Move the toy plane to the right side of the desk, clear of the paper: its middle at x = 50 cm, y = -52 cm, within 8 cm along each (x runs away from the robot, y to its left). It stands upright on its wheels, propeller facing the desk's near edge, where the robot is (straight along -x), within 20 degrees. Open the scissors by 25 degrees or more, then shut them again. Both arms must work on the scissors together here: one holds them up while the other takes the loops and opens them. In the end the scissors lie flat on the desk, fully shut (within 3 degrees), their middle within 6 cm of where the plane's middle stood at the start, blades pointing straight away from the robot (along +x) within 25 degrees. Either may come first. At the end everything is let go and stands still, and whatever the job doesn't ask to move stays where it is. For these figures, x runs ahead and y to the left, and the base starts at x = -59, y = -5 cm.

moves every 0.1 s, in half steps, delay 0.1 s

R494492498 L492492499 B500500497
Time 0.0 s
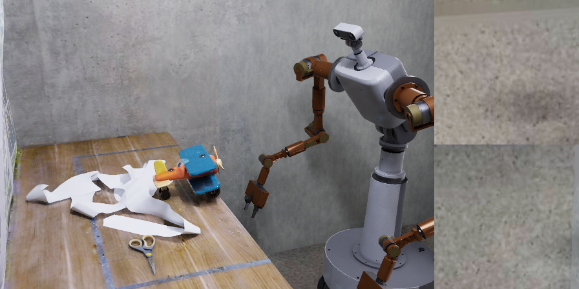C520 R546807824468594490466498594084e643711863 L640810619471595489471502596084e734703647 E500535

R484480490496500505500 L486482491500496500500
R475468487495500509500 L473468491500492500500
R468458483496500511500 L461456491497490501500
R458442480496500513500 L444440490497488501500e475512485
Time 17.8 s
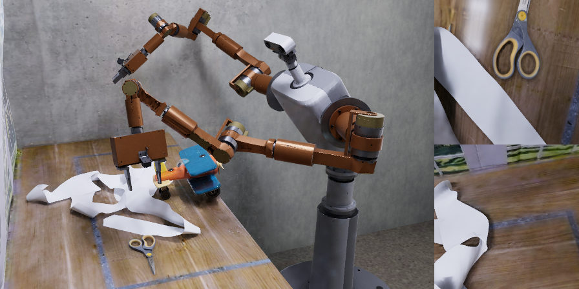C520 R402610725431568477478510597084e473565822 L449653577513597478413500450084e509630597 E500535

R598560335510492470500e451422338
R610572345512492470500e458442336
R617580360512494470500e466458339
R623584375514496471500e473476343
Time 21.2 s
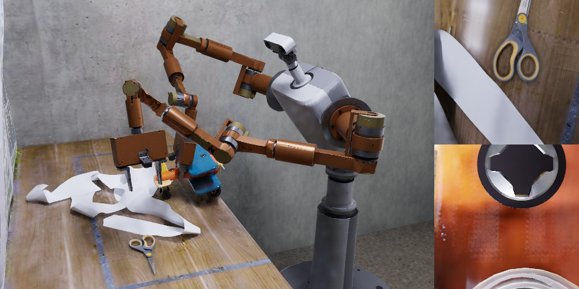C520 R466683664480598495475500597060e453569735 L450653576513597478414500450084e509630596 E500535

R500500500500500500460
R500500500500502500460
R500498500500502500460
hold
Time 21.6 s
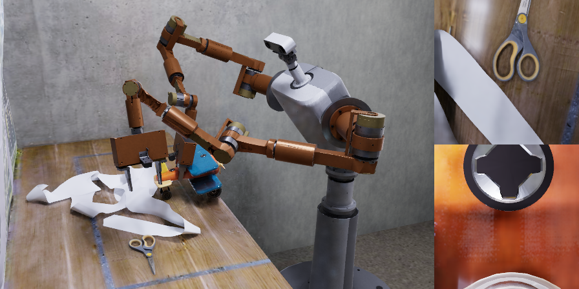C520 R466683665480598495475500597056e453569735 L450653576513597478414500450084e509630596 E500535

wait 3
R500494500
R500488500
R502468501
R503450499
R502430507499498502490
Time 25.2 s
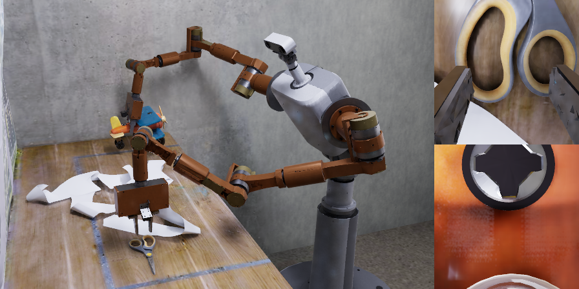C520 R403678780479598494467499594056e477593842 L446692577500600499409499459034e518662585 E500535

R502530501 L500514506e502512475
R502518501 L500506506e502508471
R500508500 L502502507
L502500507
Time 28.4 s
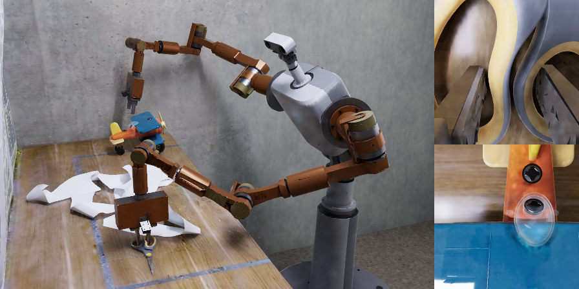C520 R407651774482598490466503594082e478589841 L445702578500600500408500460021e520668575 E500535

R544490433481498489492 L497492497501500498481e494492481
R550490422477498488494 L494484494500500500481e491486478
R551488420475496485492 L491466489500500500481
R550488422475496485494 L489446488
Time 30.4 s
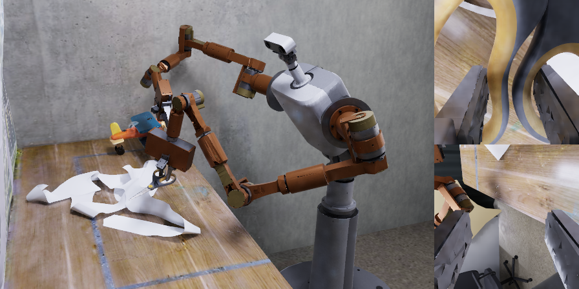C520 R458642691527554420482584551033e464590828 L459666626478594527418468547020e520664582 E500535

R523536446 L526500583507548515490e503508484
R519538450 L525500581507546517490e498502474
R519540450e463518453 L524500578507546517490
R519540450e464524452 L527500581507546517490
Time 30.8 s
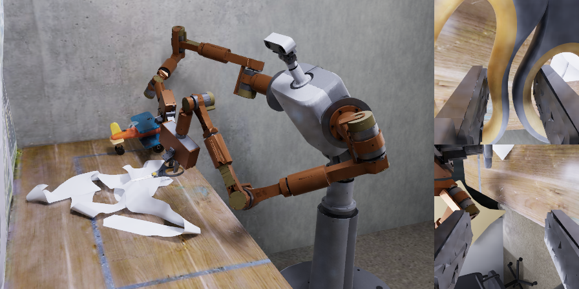C520 R462649680527552419482585549033e457591819 L464666644479589539444456570020e521666582 E500535

R518538455 L522498571507540515490
R515532463 L521500562507534511490e492490480
R509520474 L515500543504524508490e486482468
R507514481 L507500523502516507490
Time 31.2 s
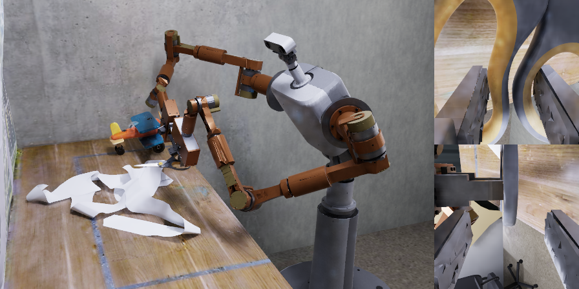C520 R465655672527552419482585549033e452593811 L470666658483586548467449579020e521667582 E500535

R503506491 L502498511501508503490
Le496494492
Le497494490
hold
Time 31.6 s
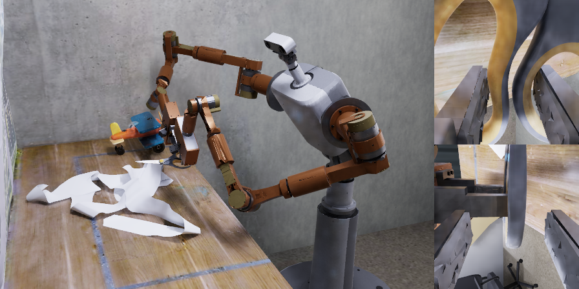C520 R466657670528552419482585549033e451593809 L471666660484585550473447581020e520665580 E500535

hold
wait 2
R504504501
R508508501
R510514495500500500493
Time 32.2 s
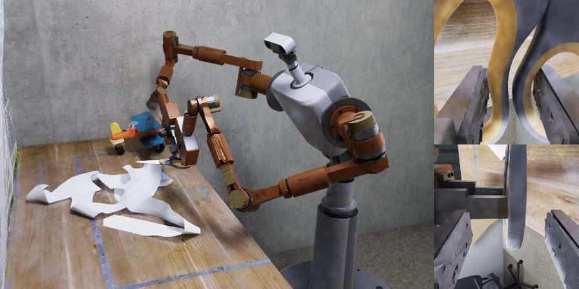C520 R466657670527552419482585549033e450594809 L470666660484585550473447581020e520665580 E500535

R512518489500500500493
R510514489
R508510488
R504506493
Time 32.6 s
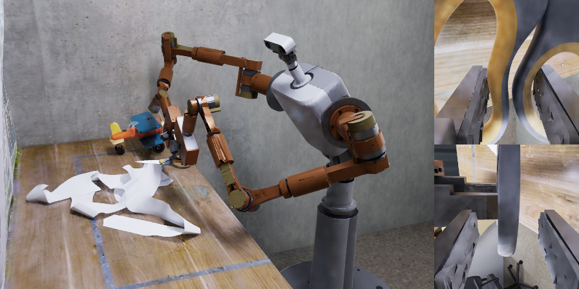C520 R469660668527552419482585549027e449594807 L470666660484585550473447580020e520665580 E500535

R501502496
R501500498500500500473
R500500500500500500473
R500500500500500500490
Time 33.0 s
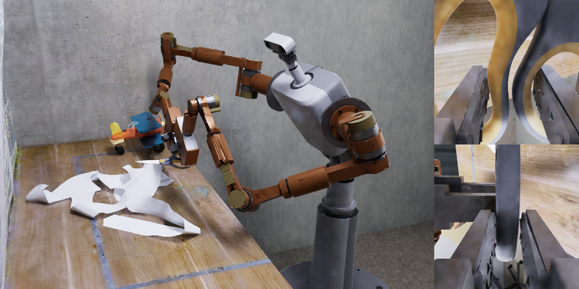C520 R469661668527552419483585549010e449595806 L470666660484585550473447580020e520665580 E500535

R500500500500500500490
R500500500500500500490
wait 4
L500500500499500502514
hold
L501502498
L501502498499504504495e490486467
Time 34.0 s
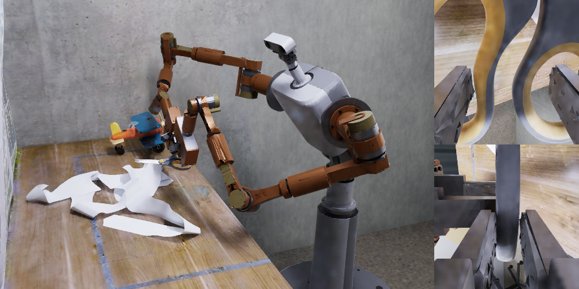C520 R469661667527552419483585549010e449595806 L470666660483585550473447580034e520665578 E500535

L500504494498508506505e488482456
L498502489497510508507
L498504489497512508513
L498506489497512509510
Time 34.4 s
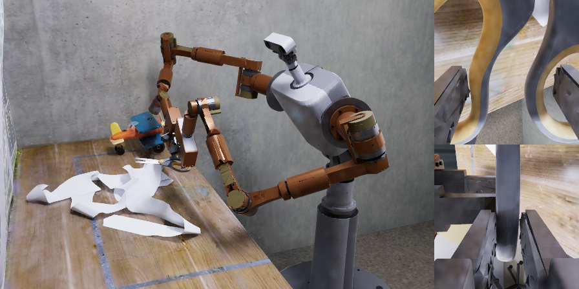C520 R469661668527552419483585549010e449595806 L470667658483585550481447583045e518663572 E500535

L498506489497514509513e496492469
L498506489497514508510e495490466
L496506488497514509513
L494504487497514509510
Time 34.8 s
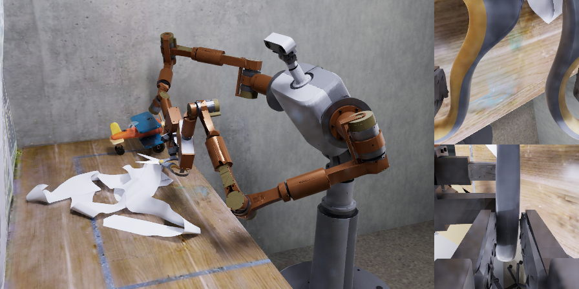C520 R469661668527552419483585549010e449595806 L469668656483585550493448585065e518662568 E500535

L496504488497512508510
L497504490498510506508
L498504495498506506505
L499502497499504504500
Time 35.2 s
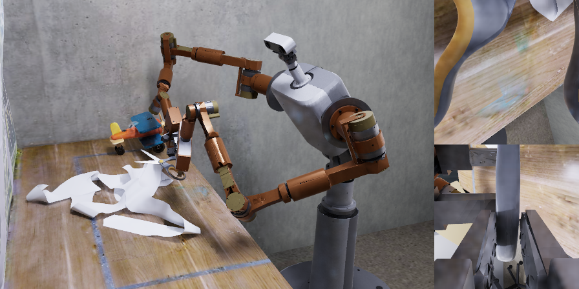C520 R469661668527552419483585550010e449595806 L469669655482585550502449586077e518662565 E500535

Le497492490
Le497492490
hold
hold
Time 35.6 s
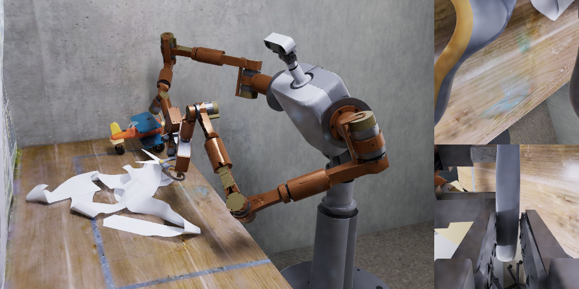C520 R469661668527552419483585550010e449595806 L468669654482585550503449586077e517661564 E500535

hold
L500500500500498500500
L501498503501496498500
L502496505500492494489
L504496508501490492489
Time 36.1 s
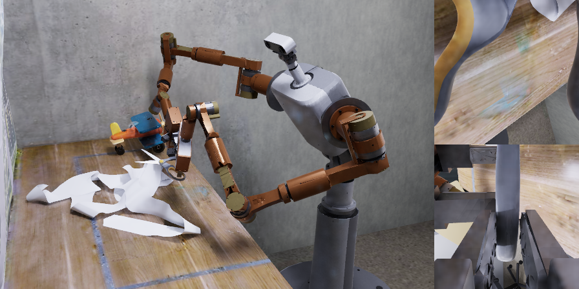C520 R469661668527552419483585549010e449595806 L469669655482585550500449586071e517661565 E500535

L506494508503488492485
L505494510503484492488
L502494511503484491485
L502494511503486491487e495490502
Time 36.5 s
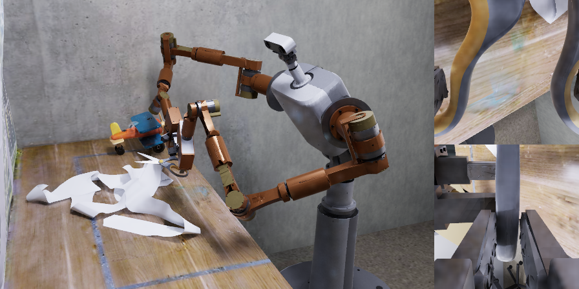C520 R469661668527552419483585549010e449595806 L470668657483585550489448585055e517661567 E500535

L502492511503486492484e494488500
L501492511503486492487
L501494509503488492487
L500496506502490494491
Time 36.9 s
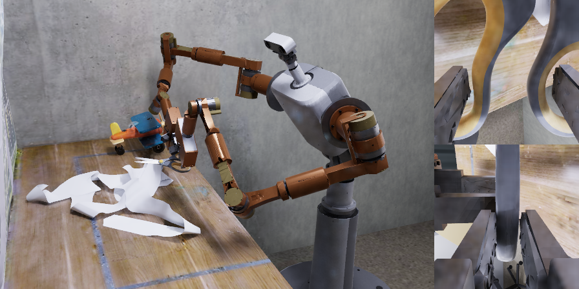C520 R468661668527552419483585550010e449595806 L470666659483585550476447582032e516659568 E500535

L499496504501494498494
L499498504e495488490
L499500502500498500473e496490488
L500498500500498500473
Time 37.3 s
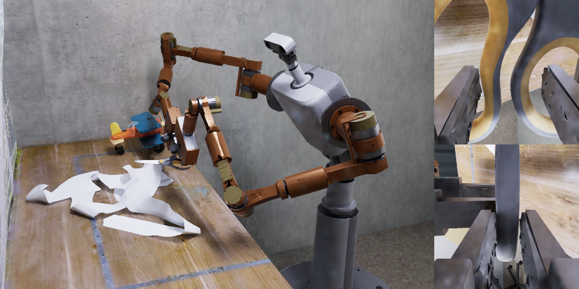C520 R469661668527552419483585550010e449595806 L471666660483585550473447581024e516658569 E500535

L498498499500500500481
L498500499500500500481
L500498500500500500481
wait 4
R500500500500500500514
R500500500500500500505
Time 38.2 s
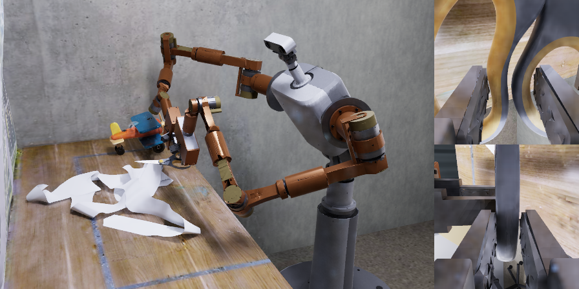C520 R469661668527552419483585549013e449595806 L471666660483585550473447581020e516658568 E500535

hold
hold
hold
hold
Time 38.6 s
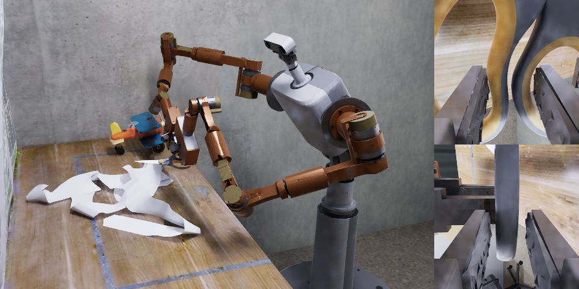C520 R469661668527552419483585549015e449595806 L470666660483585550473447581020e516658568 E500535

hold
R499498502500500500509
R499496504500500500509
R495490513500500500507
R492484523
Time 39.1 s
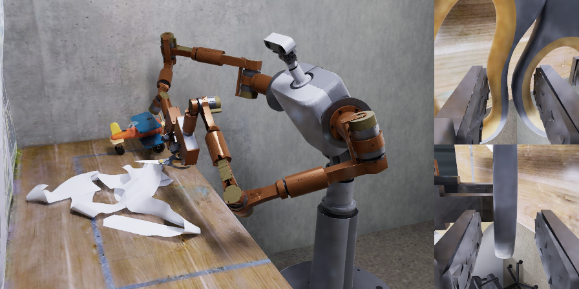C520 R469661668527553420483585550025e449595807 L470666660483585550473447581020e516658568 E500535

R486472540500500500507 L502500501
R481462555500500500506 Le496490488
R475454567499500502513 L506510506494498498490e492484497
R471452577499500502512 L511518510489496496490
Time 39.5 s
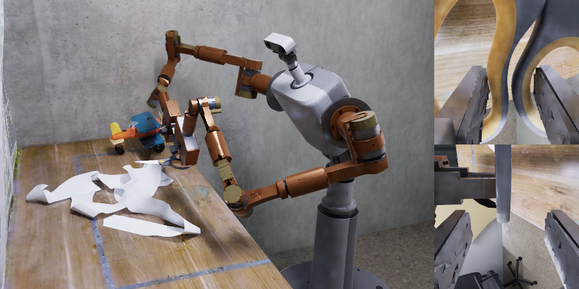C520 R466655678528553420483585550037e455594816 L470666660483585549472448581020e515657568 E500535

R470450581500500500517e555512579 L526534522478494490490
R469448582500502500514e557516575 L536544530470492488490
R467450584500502500517 L542550538467490486490
R468448584500502500514 L544552539465490484490
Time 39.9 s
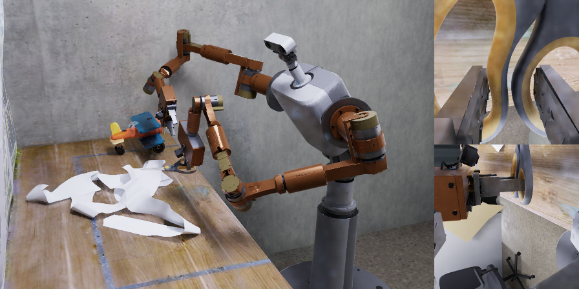C520 R460644697529553421482585550068e467595832 L477676665488595529462468587020e514651578 E500535

R473454571497500501513 L544554539465490484490e497456575
R477462560497500501509 L542554538467490486490e500454574
R486476540500502500505 L531556528474492491490
R491486520 L526560522479494493490
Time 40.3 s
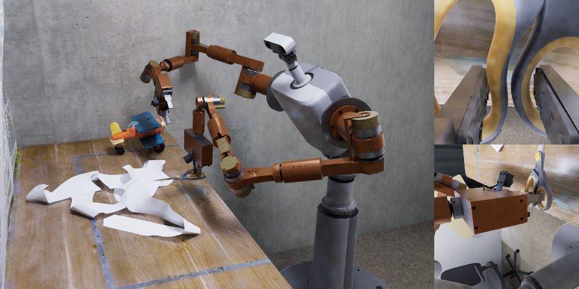C520 R455636710528553420483585550082e475597841 L485687673497600506455493589020e514646593 E500535

R495494509 L516560514487496494490
L506558506e503504503
L502548501e496500488
L499536496
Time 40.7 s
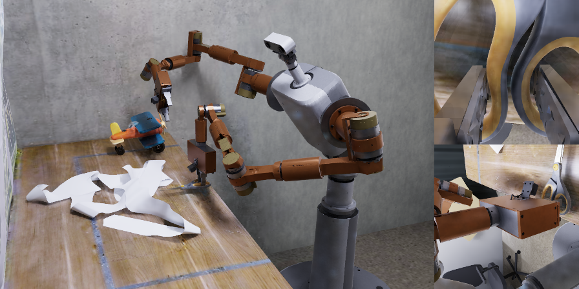C520 R455635711527553420483585550083e477598843 L487699675500600500453500589020e516646599 E500535

L501522498
L502512501
L500506500e492484493
Le492484493
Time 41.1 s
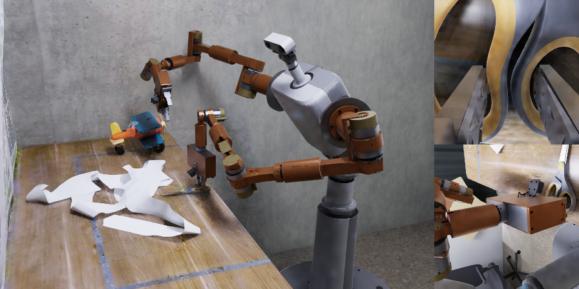C520 R455635711527553420483585550083e477598843 L488702676500600500453500588020e516647598 E500535

hold
hold
hold
L499502497500500500514
hold
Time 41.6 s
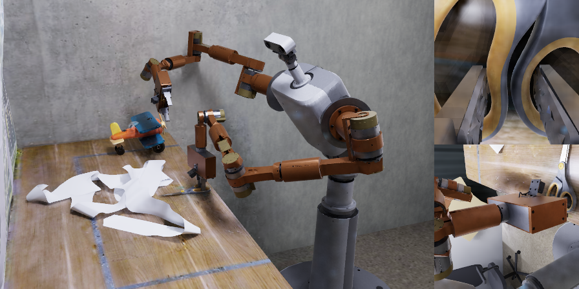C520 R455635711527553420483585550083e477598843 L487702675500600500453500588025e515646598 E500535

L500500500500500500496
L500500500500500500489
hold
hold
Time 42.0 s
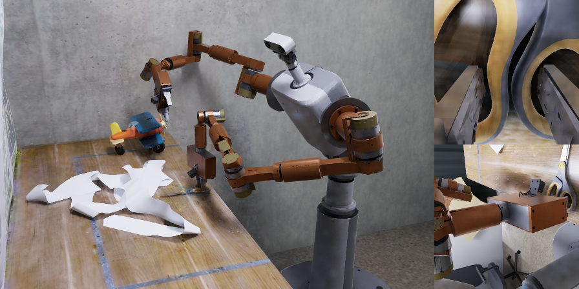C520 R455635711527553420483585550083e477598843 L487702675500600500453500588024e515646598 E500535

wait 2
L500498500500500500505
L500494500500500500505
L500480500
L498468499e487462496
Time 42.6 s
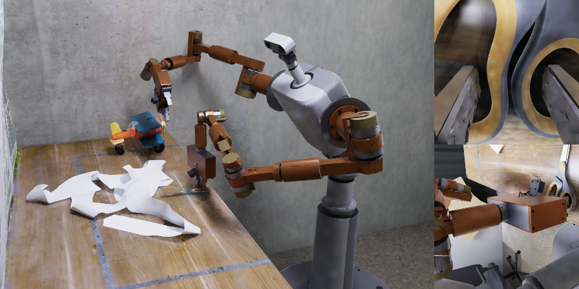C520 R455635711527553420483585550083e477598843 L487701675500600500453500588028e515644597 E500535

L494448492496500505513e482448492
L487432483495500509513
L484424478494500513523
L481416470493500515519
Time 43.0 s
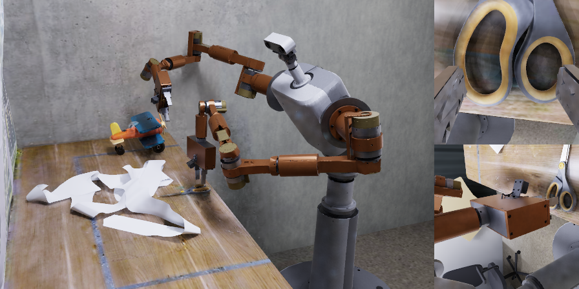C520 R455635711527553420483585550083e477598843 L485688672495600497453500588056e512634596 E500535

L481416470493500515522
L480418472493498515517
L486440480495500509511e489442488
L492458487496500505507e491450489
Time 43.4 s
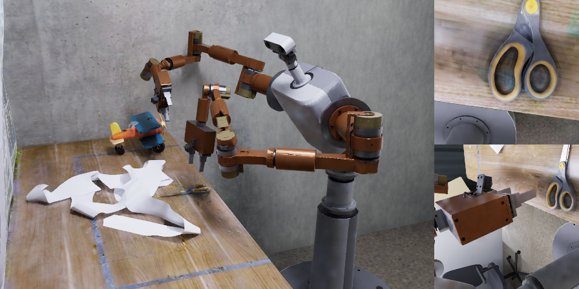C520 R455635711527553420483585550083e477598843 L482672667486599492453500588082e509625594 E500535

L494480492
L499494497
hold
hold
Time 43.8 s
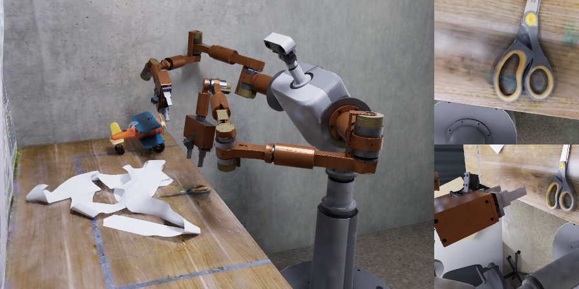C520 R455635711527553420483585550083e477598843 L481669666484598491453500588084e509620593 E500535

hold
hold
hold
hold
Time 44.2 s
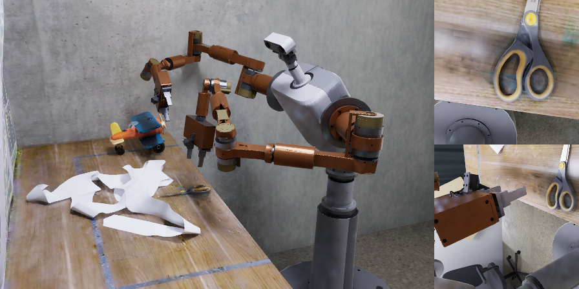C520 R455635711527553420483585550083e477598843 L481669666484598491453500588084e509620593 E500535

hold
hold
hold
hold
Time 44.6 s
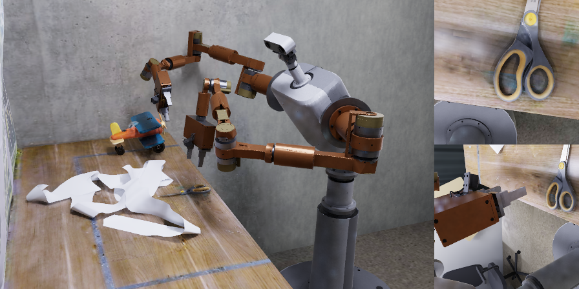C520 R455635711527553420483585550083e477598843 L481669666485598491453500588084e509620593 E500535

hold
hold
hold
hold
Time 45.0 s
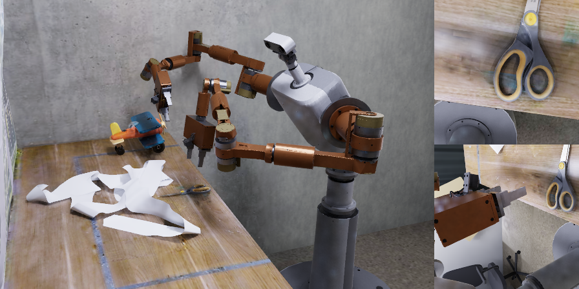C520 R455635711527553420483585550083e477598843 L481669666485598491453500588084e509620593 E500535

done
